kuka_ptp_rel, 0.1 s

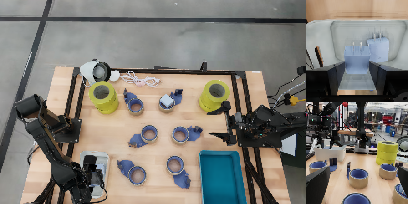R joints 8 3 1 2 4 -3, -17 -216 211, -5 100 0, 100 5 6, 80. L joints -58 95 58 -47 -8 -56, -244 283 71, -1 -17 -99, 100 -4 0, 45. Camera -305 20 1040, 42 1 -91, 2 -100 0

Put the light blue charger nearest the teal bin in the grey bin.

L: PTP_REL {A1 -0.03, A2 0.22, A3 -0.35, A4 0.56, A5 0.00, A6 -0.02}
L: GRIP(0.0)
